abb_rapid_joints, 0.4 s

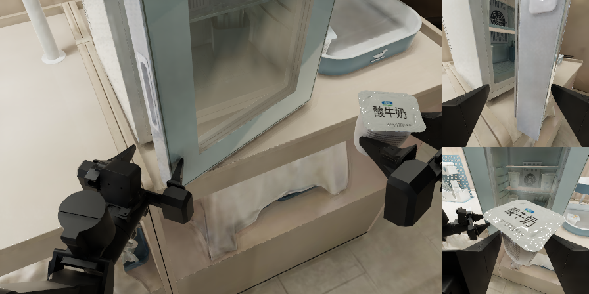R joints 17 27 36 -26 1 0, 238 -265 267, 92 27 -29, 28 -96 1, 52. L joints -37 130 63 66 8 0, 449 -31 95, 71 -70 -2, -70 -71 1, 86. Camera 41 38 615, 57 -27 -77, -42 -91 0
T_ROB_R: MoveAbsJ [16.6,27.5,36.4,-25.8,0.6,-0.4], vmax, fine, tool0;
T_ROB_R: g_MoveTo 52.3;
T_ROB_L: MoveAbsJ [-37.0,130.1,62.9,65.8,7.9,-0.4], vmax, fine, tool0;
T_ROB_L: g_MoveTo 85.5;

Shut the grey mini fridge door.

T_ROB_R: MoveAbsJ [11.2,27.2,35.7,-25.4,0.8,-0.3], vmax, fine, tool0;
T_ROB_R: g_MoveTo 47.9;
T_ROB_L: MoveAbsJ [-34.7,131.9,67.0,63.7,8.2,-0.4], vmax, fine, tool0;
T_ROB_L: g_MoveTo 86.0;
